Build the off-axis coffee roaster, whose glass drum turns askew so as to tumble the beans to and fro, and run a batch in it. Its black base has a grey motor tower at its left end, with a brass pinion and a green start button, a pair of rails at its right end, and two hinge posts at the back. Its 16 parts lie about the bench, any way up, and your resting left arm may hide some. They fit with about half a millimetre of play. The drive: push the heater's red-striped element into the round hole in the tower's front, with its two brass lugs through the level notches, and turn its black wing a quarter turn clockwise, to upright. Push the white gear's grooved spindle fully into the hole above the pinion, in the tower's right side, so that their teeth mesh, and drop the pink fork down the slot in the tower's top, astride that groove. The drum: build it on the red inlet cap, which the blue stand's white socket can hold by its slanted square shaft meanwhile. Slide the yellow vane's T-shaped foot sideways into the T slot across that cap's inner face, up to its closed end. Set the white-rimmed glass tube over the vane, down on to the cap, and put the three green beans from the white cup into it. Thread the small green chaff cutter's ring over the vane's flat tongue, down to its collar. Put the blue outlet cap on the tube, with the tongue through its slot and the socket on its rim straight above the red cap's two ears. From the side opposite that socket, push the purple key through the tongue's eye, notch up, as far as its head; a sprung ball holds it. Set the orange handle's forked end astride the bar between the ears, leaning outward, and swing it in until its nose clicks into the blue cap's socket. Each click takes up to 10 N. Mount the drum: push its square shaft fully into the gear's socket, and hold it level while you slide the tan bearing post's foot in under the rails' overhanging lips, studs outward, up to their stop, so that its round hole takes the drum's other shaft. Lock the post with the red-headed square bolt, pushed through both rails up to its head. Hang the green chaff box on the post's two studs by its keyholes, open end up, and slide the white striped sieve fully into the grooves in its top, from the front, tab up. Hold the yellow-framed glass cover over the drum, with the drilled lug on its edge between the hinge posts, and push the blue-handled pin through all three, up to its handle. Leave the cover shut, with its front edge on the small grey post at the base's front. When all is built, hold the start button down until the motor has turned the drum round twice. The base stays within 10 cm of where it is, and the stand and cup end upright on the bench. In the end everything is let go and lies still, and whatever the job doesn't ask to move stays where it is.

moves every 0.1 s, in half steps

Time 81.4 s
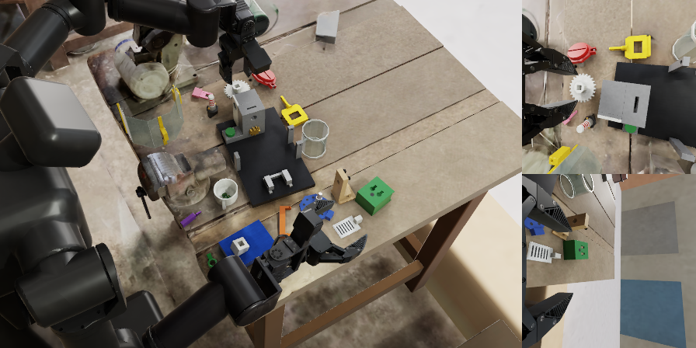C557 R555778402576526560561501421103e434774319 L484781511496599513413503451049e403706492

L499516503503504505500
L499518503503504505500
L499518503501504506500
L499514503500504504500
L499508503
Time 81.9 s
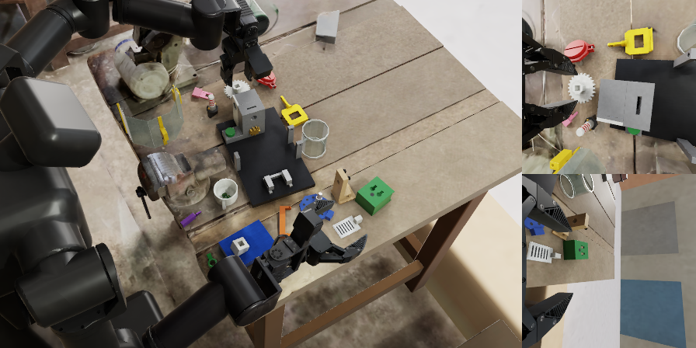C557 R555778402576526560561501421103e434774319 L484784512493599515411500454049e405707491

L500504500
hold
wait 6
L497514504
L496524504
L495528503
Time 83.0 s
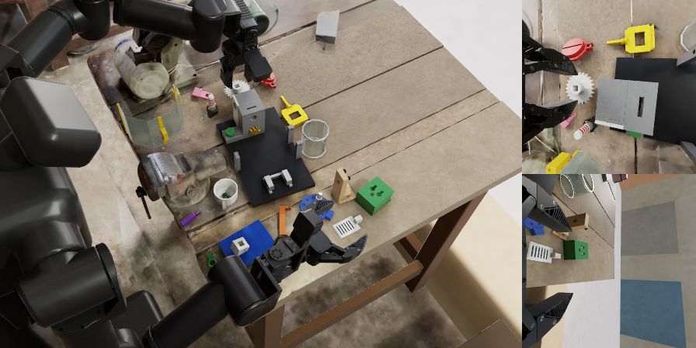C557 R555778402576526560561501421103e434774319 L483787512493599515411500454049e405708491

L495522503501500502500
L496514502
L498512501
L498514501
L498516501
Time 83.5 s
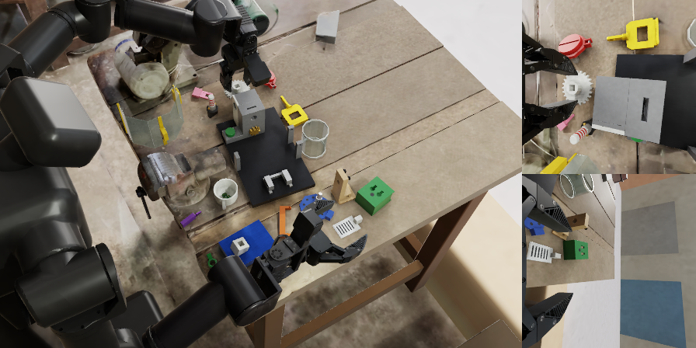C557 R555778402576526560561501421103e434774319 L483791513492598516411500454049e405709490

L498516501
L498512501
L500506500500500500460
L500502500500500500460
L499500498500500500462
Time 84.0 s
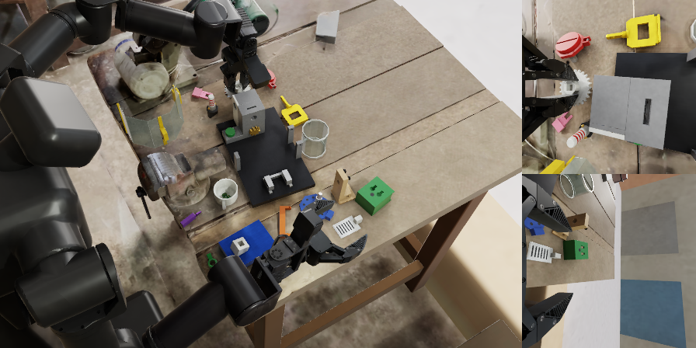C557 R555778402576526560561501421103e434774319 L483793513492598516411500454026e406711490

L500500500500500500475
L500500500500500500475
L500500500500500500475
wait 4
R493488504499492485485
R486476507499484471485
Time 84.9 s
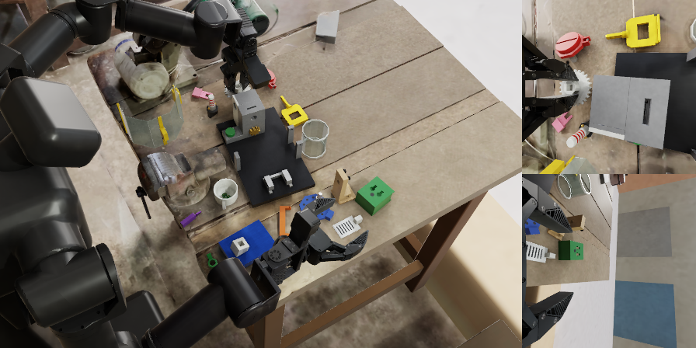C557 R554774403576519563564496424097e435773316 L483793513492598516411500454026e406711490

R479488508497482468487e511486429
R479488508496482466494e521482431
R478490509496482466500
R479488511497482468500
R480488510497482468500e527486473
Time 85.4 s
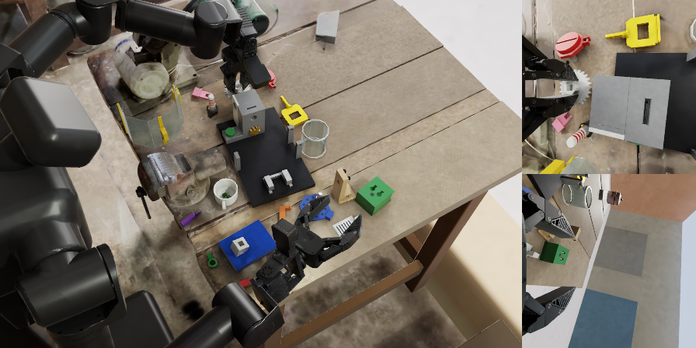C557 R550768405568498573571476433088e437771305 L483793513492598516411500454026e406711490

R484482508496482466500e534486478
R484480508496482466500
R485478510498482465500
R485480510498482465500
R487480509498482465500
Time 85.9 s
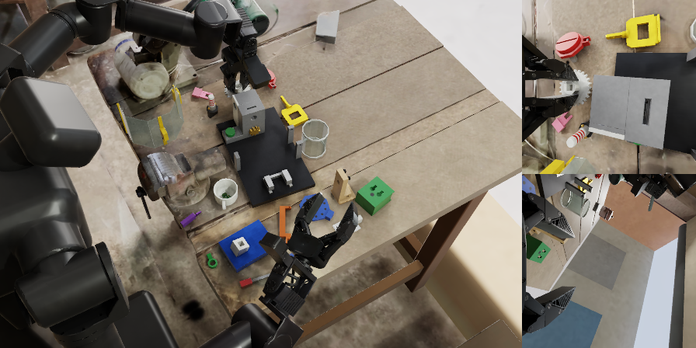C557 R544761407549478584568450447088e447768303 L483793513492598516411500454026e406711490

R487484509496484466500
R488486511494484465500
R488490511492484466500
R491494509491486464500
R490496507491486464500
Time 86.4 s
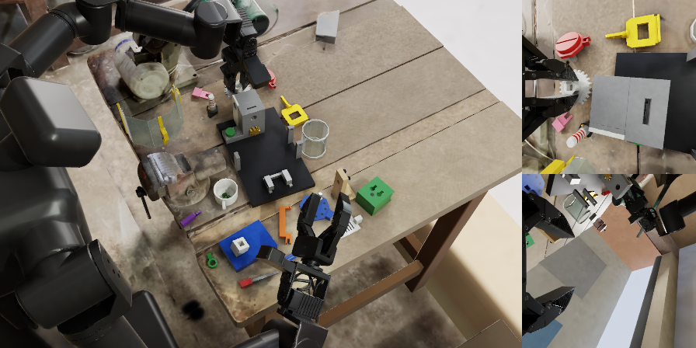C557 R539759410528472592555426461088e461763308 L483793513492598516411500454026e406711490

R490496507490486467500
R493494508489486465500
R491494509491486464500
R493492508491486464500
R493492508491486464500
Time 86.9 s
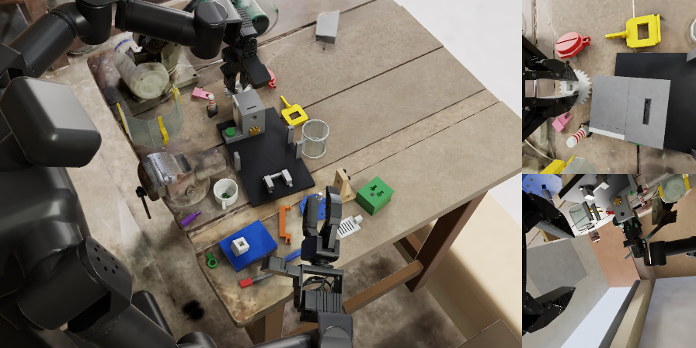C557 R534761412508475597535410474088e473756313 L483793513492598516411500454026e406711490

R492488506491486464500
R490486507492486466500
R488488508491486464500
R487492509488486463500e533458486
R485490510488488463500e524464477
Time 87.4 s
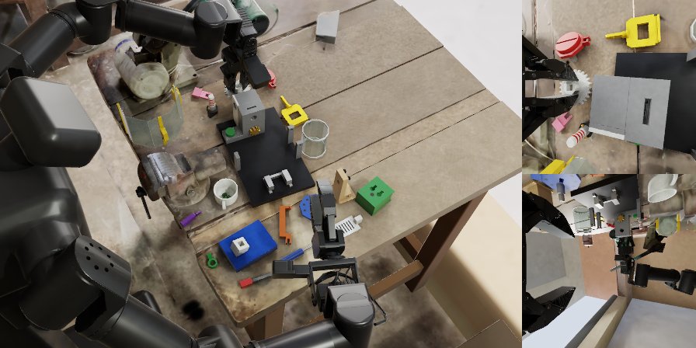C557 R531759414488485598504401486088e484746313 L483793513492598516411500454026e406711490

R480500510484488463500
R479498508484490463500
R482492509486492463500
R481494507484492463500
R481496507485492465500
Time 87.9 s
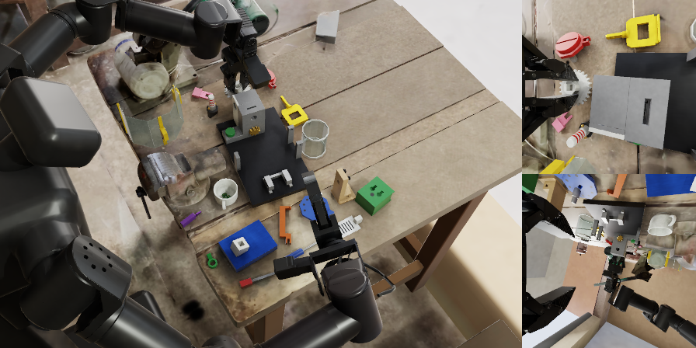C557 R526759416478506597472404500088e486741308 L483793513492598516411500454026e406711490

R483494506484492463500
R484492508484492463500e506478477
R484490508486492463500
R481496507484492463500
R479494508484492463500
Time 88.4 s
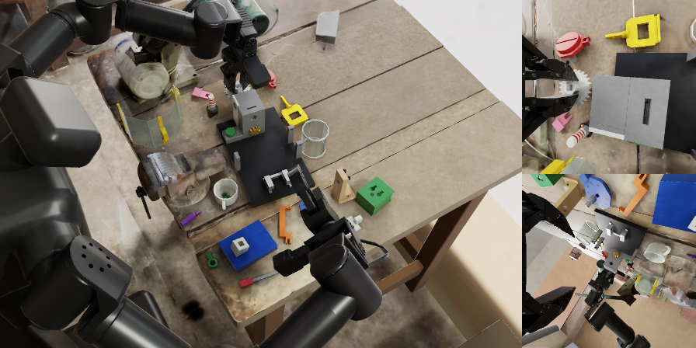C557 R522759418478528593443419511088e487737303 L483793513492598516411500454026e406710490

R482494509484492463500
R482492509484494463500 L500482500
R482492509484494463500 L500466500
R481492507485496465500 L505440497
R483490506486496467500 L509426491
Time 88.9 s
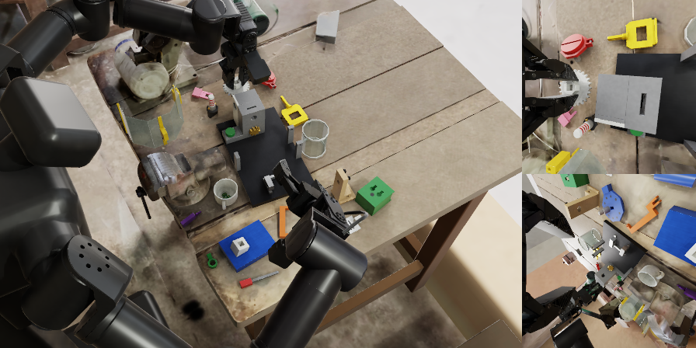C557 R519758420487548587420443519088e488734302 L482786512491598515411499454026e405708491

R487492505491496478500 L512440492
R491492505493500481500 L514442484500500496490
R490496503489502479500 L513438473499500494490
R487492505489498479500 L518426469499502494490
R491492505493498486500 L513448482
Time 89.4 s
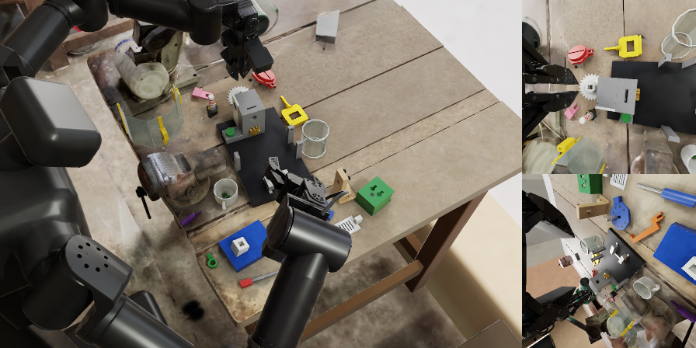C557 R517756421496557582411461523088e489732302 L485772506494599515411501455006e405701491

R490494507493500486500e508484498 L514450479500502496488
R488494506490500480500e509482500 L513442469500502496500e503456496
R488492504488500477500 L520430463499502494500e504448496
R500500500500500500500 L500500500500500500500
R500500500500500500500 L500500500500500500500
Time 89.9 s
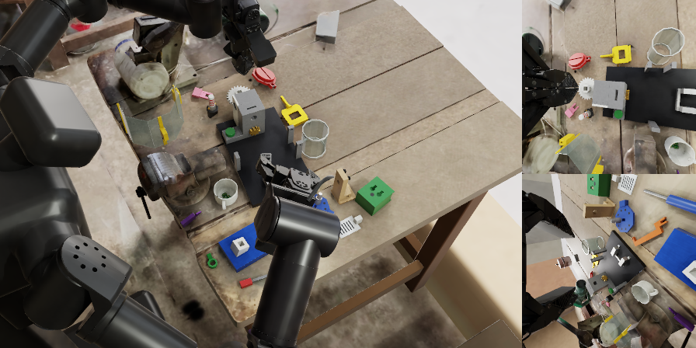C557 R514755422502561580408471524088e491730303 L488763501497599514410504456000e406695491

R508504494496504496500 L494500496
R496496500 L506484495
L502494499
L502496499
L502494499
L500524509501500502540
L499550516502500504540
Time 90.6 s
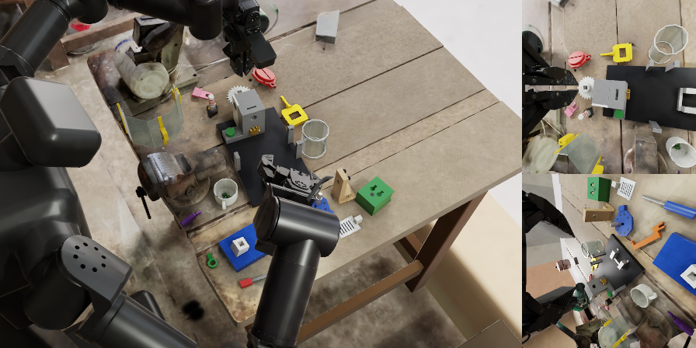C557 R516755421505562578408473527088e491729303 L487767502495599514411502455017e406696491

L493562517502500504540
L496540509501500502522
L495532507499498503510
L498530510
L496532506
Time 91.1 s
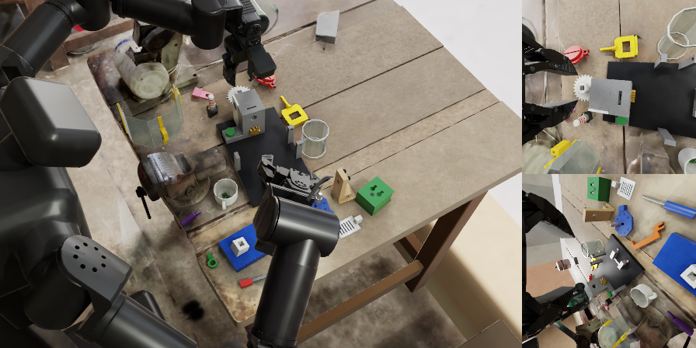C557 R516755421504562578407473527088e491729303 L486777504494599515411501455048e407701490

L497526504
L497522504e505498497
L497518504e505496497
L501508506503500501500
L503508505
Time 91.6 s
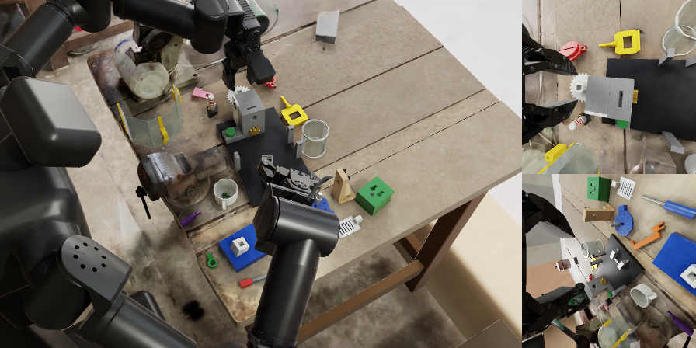C557 R516755421504562578407473527088e491729303 L486782505493599515411501455048e407702490

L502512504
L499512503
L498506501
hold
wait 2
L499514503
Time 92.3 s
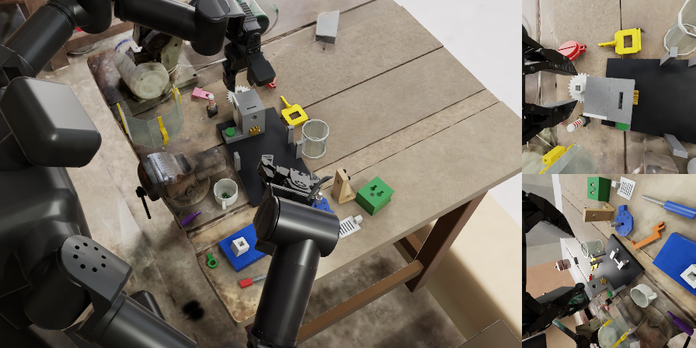C557 R516755421504562578407473527088e491729303 L486783506493599515411501455048e407702490

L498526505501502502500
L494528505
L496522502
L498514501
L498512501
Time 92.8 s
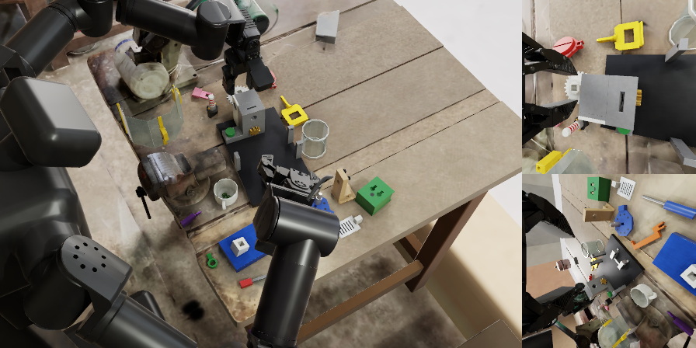C557 R516755421504562578407473527088e491729303 L485789507493598516410500455048e408705489

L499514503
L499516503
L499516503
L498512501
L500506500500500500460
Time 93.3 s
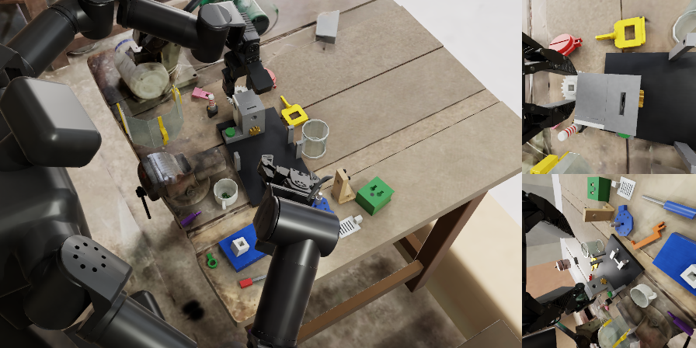C557 R516755421504562578407473527088e491729303 L485792507493598516410500455043e408706489

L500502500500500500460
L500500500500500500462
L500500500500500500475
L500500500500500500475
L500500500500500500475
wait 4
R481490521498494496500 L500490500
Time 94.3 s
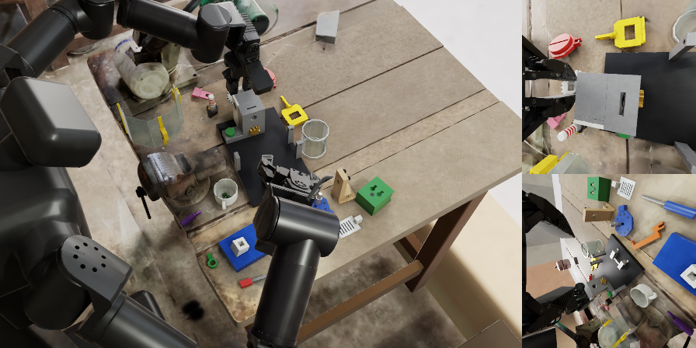C557 R515755422504562578407474526088e491729304 L485792507492598516410500456026e408706489

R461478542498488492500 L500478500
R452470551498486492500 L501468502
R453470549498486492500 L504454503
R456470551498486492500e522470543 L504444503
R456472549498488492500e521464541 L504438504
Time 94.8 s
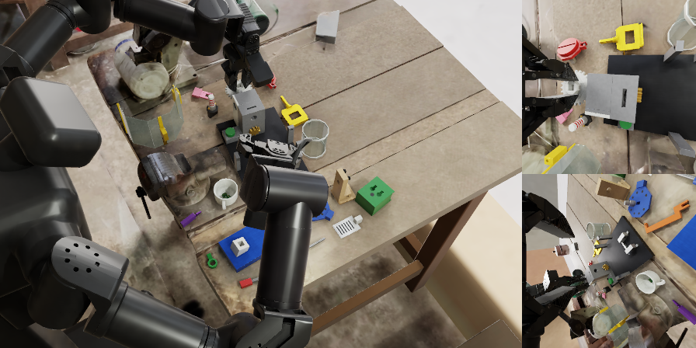C557 R503749434499564577403480515088e495726316 L484783506492598515410499456026e407702490

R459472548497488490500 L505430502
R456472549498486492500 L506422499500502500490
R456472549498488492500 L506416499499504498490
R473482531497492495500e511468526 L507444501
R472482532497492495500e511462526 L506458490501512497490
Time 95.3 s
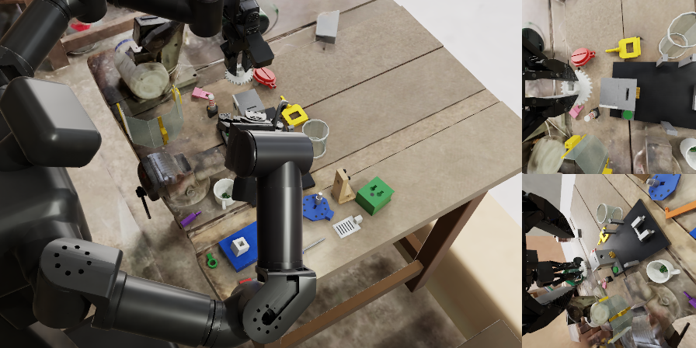C557 R493743444496566575401487506088e498719327 L485768506492599515409499459026e405695491

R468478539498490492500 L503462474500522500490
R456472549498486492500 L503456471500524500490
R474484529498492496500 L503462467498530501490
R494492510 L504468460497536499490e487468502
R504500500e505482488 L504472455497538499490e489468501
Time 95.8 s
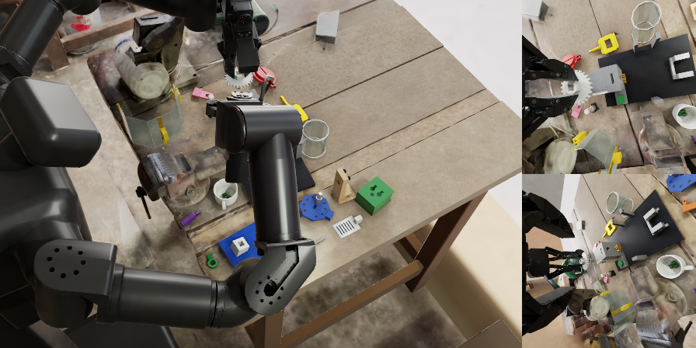C557 R486739451493567574400490499088e499714335 L485761496495599515401497486026e403690492

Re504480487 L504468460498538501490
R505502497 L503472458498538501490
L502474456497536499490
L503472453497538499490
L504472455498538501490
